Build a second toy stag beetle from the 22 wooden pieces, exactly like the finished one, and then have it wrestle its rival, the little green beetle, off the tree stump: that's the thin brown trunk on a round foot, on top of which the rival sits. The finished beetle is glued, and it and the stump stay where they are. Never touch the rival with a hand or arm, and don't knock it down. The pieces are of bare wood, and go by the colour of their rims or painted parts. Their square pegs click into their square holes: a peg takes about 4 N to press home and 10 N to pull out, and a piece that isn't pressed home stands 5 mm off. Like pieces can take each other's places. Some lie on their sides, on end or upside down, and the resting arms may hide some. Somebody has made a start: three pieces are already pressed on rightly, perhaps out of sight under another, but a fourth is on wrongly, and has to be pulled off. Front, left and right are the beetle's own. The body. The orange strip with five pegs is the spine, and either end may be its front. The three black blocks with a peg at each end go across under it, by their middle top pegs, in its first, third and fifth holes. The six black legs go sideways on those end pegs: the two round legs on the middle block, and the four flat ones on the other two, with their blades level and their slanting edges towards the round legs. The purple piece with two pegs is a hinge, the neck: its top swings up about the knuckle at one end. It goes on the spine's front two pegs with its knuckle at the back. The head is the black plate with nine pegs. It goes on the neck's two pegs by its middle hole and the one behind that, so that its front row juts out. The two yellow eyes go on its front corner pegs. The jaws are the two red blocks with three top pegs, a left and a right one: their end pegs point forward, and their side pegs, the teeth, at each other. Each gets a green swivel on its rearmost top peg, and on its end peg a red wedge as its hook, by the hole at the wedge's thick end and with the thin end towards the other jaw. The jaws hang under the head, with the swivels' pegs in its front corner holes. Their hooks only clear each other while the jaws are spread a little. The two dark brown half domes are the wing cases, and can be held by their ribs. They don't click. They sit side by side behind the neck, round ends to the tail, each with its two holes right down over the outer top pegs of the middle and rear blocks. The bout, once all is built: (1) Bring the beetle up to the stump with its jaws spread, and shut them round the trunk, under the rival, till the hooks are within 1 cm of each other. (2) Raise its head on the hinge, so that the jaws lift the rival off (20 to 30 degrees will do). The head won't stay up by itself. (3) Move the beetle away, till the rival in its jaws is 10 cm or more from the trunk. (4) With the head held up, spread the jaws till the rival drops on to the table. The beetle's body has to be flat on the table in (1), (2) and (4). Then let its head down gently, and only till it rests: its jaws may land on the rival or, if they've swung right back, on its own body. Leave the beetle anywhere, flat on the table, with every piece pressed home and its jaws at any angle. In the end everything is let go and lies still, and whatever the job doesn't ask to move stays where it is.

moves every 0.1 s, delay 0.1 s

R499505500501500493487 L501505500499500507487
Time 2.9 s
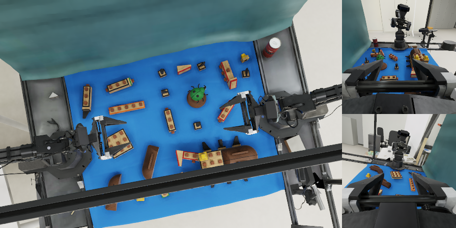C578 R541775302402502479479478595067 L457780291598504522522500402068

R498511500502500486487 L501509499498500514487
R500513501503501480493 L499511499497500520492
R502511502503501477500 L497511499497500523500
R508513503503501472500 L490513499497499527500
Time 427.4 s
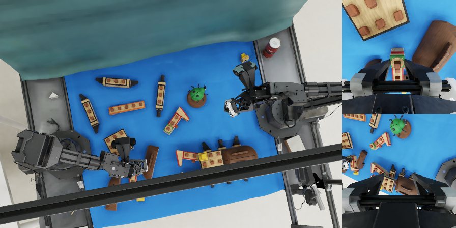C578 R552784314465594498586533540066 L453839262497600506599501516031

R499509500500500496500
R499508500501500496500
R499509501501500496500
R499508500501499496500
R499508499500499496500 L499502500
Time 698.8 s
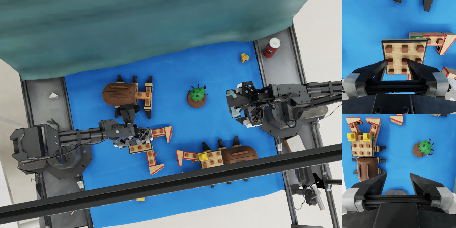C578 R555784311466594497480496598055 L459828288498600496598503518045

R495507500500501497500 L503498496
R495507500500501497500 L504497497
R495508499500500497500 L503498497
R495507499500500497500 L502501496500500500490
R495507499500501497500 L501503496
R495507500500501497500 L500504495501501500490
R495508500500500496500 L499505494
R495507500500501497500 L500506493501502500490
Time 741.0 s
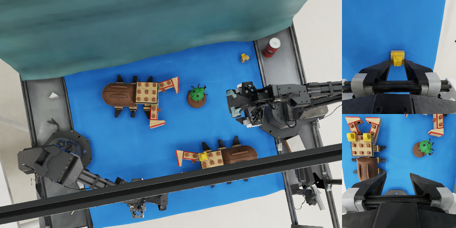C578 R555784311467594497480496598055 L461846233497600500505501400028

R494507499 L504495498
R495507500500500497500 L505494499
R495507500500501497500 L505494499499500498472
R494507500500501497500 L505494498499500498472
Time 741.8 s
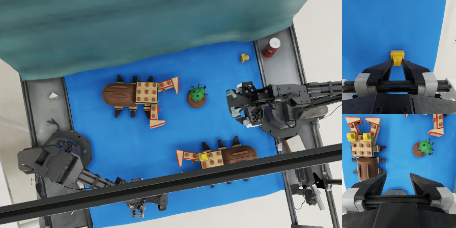C578 R555784311466594497480496598055 L461845233497600501505501400020

R495507499500500497500 L505494499
R494507499500500497500 L505495499
R494507500 L504495499
R494507500500501497500 L505494499
R494507500501501497500 L505495499
R495507501501501497500 L505495499
R495508500500501497500 L505495499
R494507499500501497500 L505494498
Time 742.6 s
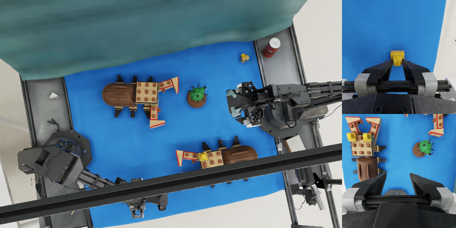C578 R555784311467594497480496598055 L461845233497600501505501400020

R494507500500501497500 L506494498
R495507499500501497500 L505494499
R495507500500501497500 L505495499
R494508500500501497500 L506494499
R494507500500501497500 L505494499
R495507499 L505494499
R494507500500501497500 L505495499
R495507500501501497500 L505495499
R495507499500501497500 L505494498
R495507499500501497500 L504495499
R495507500500501497500 L505494499
R495508500500501497500 L505495498
R494507500 L504495499
R494508500500501497500 L505494499
R495507499500500497500 L505494499
R495507499500500497500 L505495498
R494507500500501497500 L505483499
R495507500501501497500 L505471499
R495507500501500497500 L510458503499500497490
R495508500500501496500 L515452506498500496490
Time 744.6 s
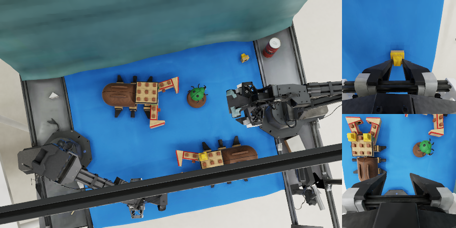C578 R555784311466594497480496598055 L460841233496600501505501400020

R495507499500501497500 L527456525498500495490
R495507500500501497500 L538463542499500494490
R494507500 L543468558500499493490
R495507500500500497500 L543468565500499492490
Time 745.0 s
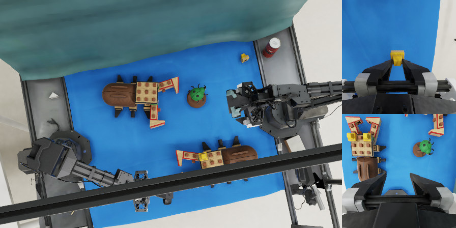C578 R555784311467594497480496598055 L468830242498600500502500400020

R494507500500500497500 L537469568500500492490
R494507500 L533468571501500492490
R495507500500501497500 L526468573502500492490
R494507500500501497500 L521468574503500493490
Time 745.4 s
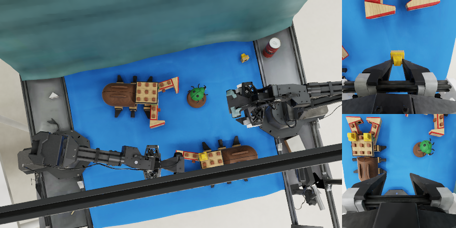C578 R555784311467594496480497598055 L479823266503600501500501400020

R494507501501501497500 L515468575504500493490
R494508501501501497500 L511467576504500493490
R495507500501501497500 L504467577504499493490
R494507500500501497500 L499467578505499494490
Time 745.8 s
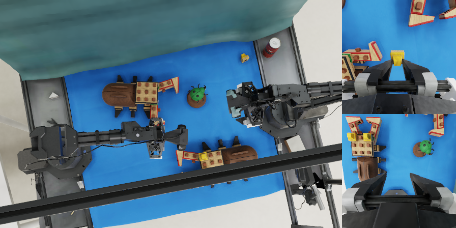C578 R555784311467594497480496598055 L482816292507600504498504400020

R494507499500501497500 L492469576506500495490
R495508499500500497500 L487469573506500495490
R494507500500501497500 L485473566506499495490
R494507500500501497500 L483474560506499495490
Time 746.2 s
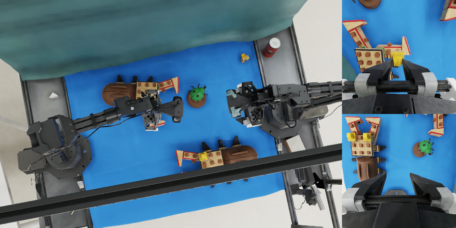C578 R555784311467594497480496598055 L478809317509599509497509400020

R495508499500501497500 L489493541505499496490
R494507500 L496509523503499496490
R494507500500501497500 L500518510502499497490
R494507500500501497500 L502522504
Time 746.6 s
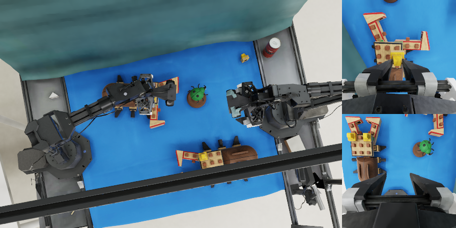C578 R555784311467594497480496598055 L474809330512598513498513401020

R494507500 L502514503
R495507499 L501507501
R494507499 L501500502
R494507499 L502498502
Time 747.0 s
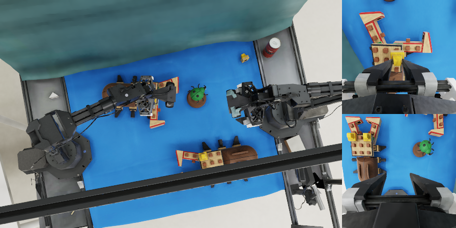C578 R555784311467594497480496598055 L474814330512598513497513401020

R494507500500501497500 L502498502
R494507500500501497500 L501498501
R495507500500501497500 L502498502
R494507499500500497500 L502498501
R494507499500501497500 L501497502
R494507499500501497500 L502498501
R494507499 L502498502
R494507500501501497500 L503498501
R494507500 L502498502
R494507500500501497500 L502498501
R494507499 L501498501
R494507500500501497500 L501498500
R495507500500500497500 L501497502
R494507500 L502498502
R495507500500501497500 L501498502
R494508500501501497500 L501498502
R494507500501501497500 L502499501
R495507500501501497500 L502498502
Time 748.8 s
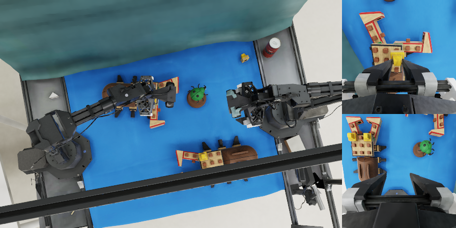C578 R555784311467594497480497598055 L474814330512598513497513401020

R494507500500501497500 L501499502
R494507499500501497500 L502498501
R495508499500500497500 L501499502
R494507500500501497500 L501498502501500498490
R494508500500501497500 L501499503502500497490
R495508500500501497500 L501498503502500496490
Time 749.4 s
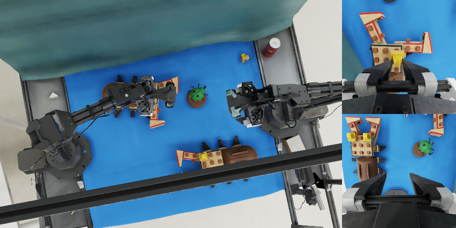C578 R555784311467594497480496598055 L474815331513598513497514401020

R495507499 L500497503503500496490
R495507499500500497500 L500498503502500497490
R494507499 L501498503
R495507499501500497500 L501500503500499499490
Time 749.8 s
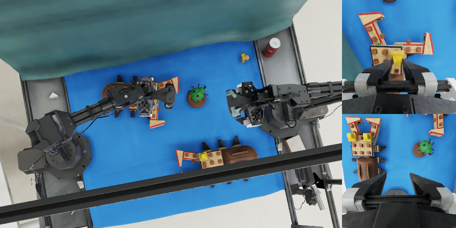C578 R555784311467594497480497598055 L474817331515598514497515401020

R495507500501501497500 L500500503
R494507500 L501501503
R494507500500501497500 L501501503
R494507499 L501503503
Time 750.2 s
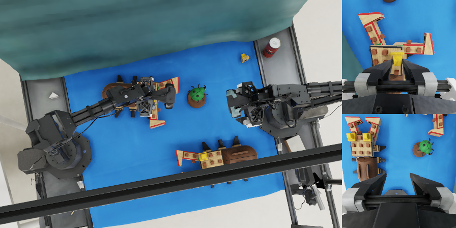C578 R555784311467594497480496598055 L474817331515598514497515401020

R495507500 L501503504
R495508499500500497500 L500503504
R494507500 L501503504
R495507499 L501504503
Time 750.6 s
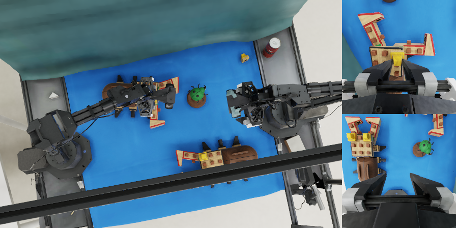C578 R555784311467594497480496598055 L475818331515598514497515401020

R495506499 L501504503
R495507500500501497500 L500504504
R495507499500501497500 L502503503
R495507500500501497500 L500500500500500500490
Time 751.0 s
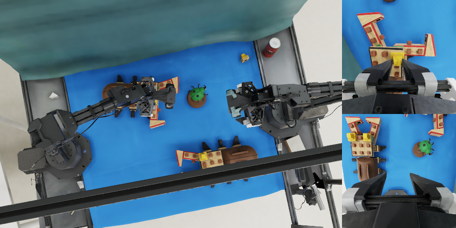C578 R555784311467594497480496598055 L475819331515598514497515401020

R494507500501500497500
R494507499 L499500501
R494507499500501497500 L500500500
R495507499 L500498499
R495507500500501497500 L501496500
R494507500 L501495500
R494507500501500497500 L501496500
R494507500 L502495500
R495507500500501497500 L503496501
R495507499 L503495501
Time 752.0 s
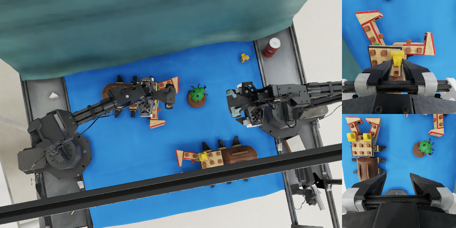C578 R555784311467594497480496598055 L474819331513598514497514401020

R494507500501500497500 L502494502501500498490
R494507500501500497500 L500495503502499497490
R494507500 L503496505502499497490
R495507499500500497500 L504498507
R495507499500501497500 L505497507
R495508500500501497500 L505498506
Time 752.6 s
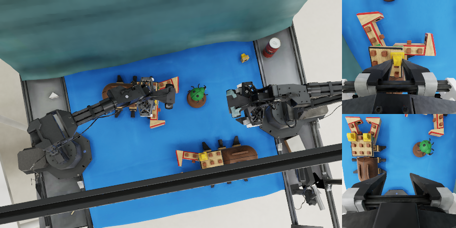C578 R555784311467594497480496598055 L475819331515598515497515401020

R494507500 L504497507
R494508500500501497500 L505498507
R494507500500500497500 L506497507
R495507499500500497500 L504496507
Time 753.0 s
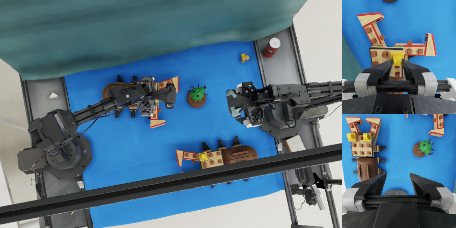C578 R555784311466594497480497598055 L475819332515598515497515401020

R495507500501501497500 L504496506
R495507500501501497500 L505496505
R495508500500501496500 L506498505498499500490
R495508499500500496500 L506498505497499502490
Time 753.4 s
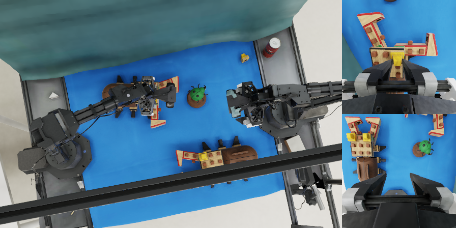C578 R555784311466594497480496598055 L475820332514598514497515401020

R494508500500501497500 L506499504495499504490
R494507499500501497500 L505498504495500504490
R494507500 L506498504495500504490
R494507499500500497500 L505498503495500504490
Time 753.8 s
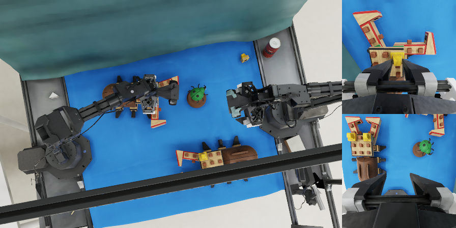C578 R555784311467594497480496598055 L476820333508599508497508400020

R494507500 L505497504495499504490
R494507499 L505496505495499504490
R494508500501501497500 L504496504497500502490
R494507500500501497500 L504495503
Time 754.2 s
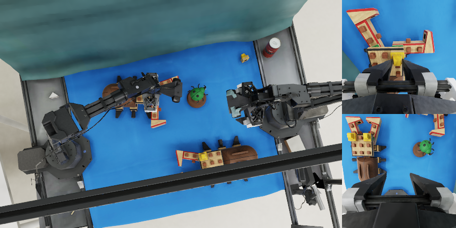C578 R555784311467594497480497598055 L476820333501600502497502400020

R494507500500501497500 L504495503
R495508499500500497500 L504495502
R495507499500500497500 L500500500500500500490
R494507500
R494507500
R495507500501501497500
R494508500501501497500
R495508500500501497500
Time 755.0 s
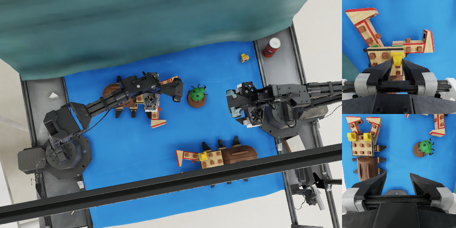C578 R555784311467594497480496598055 L476820333500600501497501400020

R494508500500501497500
R495508499500501497500
R494506499
R495507499500500497500
R495507500500501497500
R494507500500501497500
R494507500500501497500
R495507499500500497500
R494507500500501497500
R494506499
R494507500500501497500
R494507500501500497500
R495508499501500497500
R495507500501501497500
R494507500500501497500
R495507500500501497500
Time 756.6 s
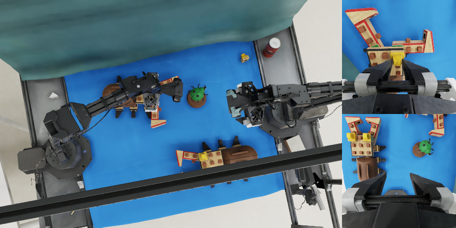C578 R555784311467594497480496598055 L476820333500600501497501400020

R495508500500500497500
R495507499500501497500
R494507499500500497500
R494507499500500497500
R495508500500501497500
R495508499500501497500
R495507500501501497500
R495507500501500497500 L499502499
R495508500500501497500 L498504498
R495508500500501497500 L497507499
R495507500500501497500 L497509498500500501490
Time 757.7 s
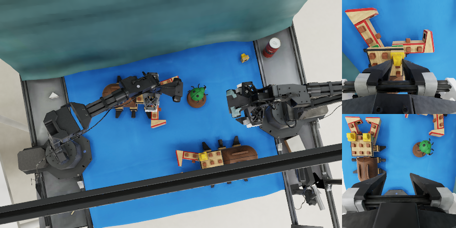C578 R555784311466594497480496598055 L476820333500600501497501400020

R495508499500500497500 L497510498
R495507500500500497500 L497512498499500503490
R495507499500501497500 L496514499499500503490
R495508500500501497500 L496516499498500503490
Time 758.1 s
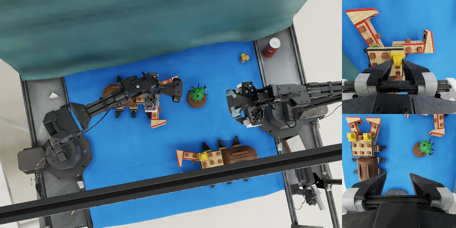C578 R555784311467594496480497598055 L476821333501600501497501400020

R494507500501500497500 L500500500500500500490
R494507500501501497500 L500500500
R495507499500501497500
R495507500500501497500
R495507500500501497500
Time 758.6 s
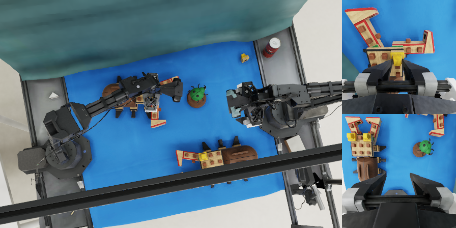C578 R555784311467594497480496598055 L476821333500600501497501400020

R495508500500501497500 L500503500500499502490
R494507499500501497500 L500506500500499504490
R495508500500501497500 L500506500500500504490
R495507500500501497500 L500507500
R494507500500501497500 L498508500
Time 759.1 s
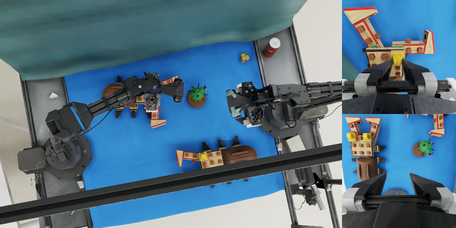C578 R555784311467594497480496598055 L476821333498600501498501400020

R495507499500500497500 L496511499500500502490
R495507499 L496513498499500503490
R495508500501501497500 L495514498499500503490
R495507499500501497500 L495516498499500504490
R494508500500501497500 L494518498498500504490
R494507500500501497500 L493520498498500504490
R495508499500500497500 L493521498498500504490
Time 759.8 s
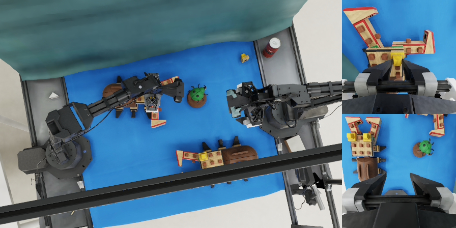C578 R555784311467594497480496598055 L476822333498600501498501400020

R495508499500500497500 L500500500500500500490
R495508500500501497500 L500500500
R494507500500501497500 L499503499
R494508500501501497500 L498504500
R495507500501501497500 L499503500
R495507500500501497500 L499503500
R494507499500500497500 L498504500
R494507500500501497500 L499503500
R495507499500500497500 L499503500500500501514
R495507499500501497500 L498504498499500501506
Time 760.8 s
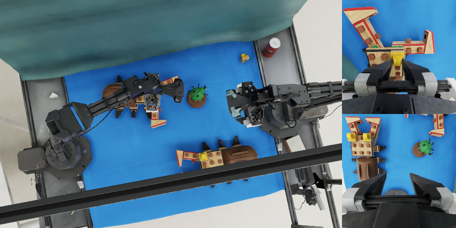C578 R555784311467594497480496598055 L476822333498600501498501400021

R495507499500501497500 L500504499
R494507500500501497500 L499504498
R495507500501501497500 L499502500
R494507500500501497500 L499502499
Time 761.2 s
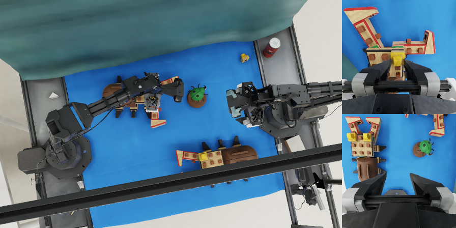C578 R555784311467594497480496598055 L476822333498600501498501400027

R495507500500500497500 L498503499
R494507500 L499503500
R494508500501501497500 L499503499
R494508500501501497500 L499503500
R494508500500501497500 L499503500
R495507500500501497500 L498504499
R495507500500500497500 L499503500
R494507500500500497500 L499503499
R494507500500501497500 L498503499
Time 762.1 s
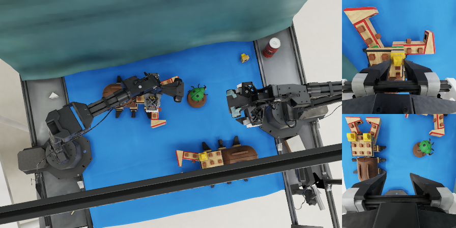C578 R555784311467594497480496598055 L476822333498600501498501400026

R495507500501501497500 L499503500
R494507500501501497500 L499503499
R494507500500501497500 L499503499
R494507500500501497500 L499503499
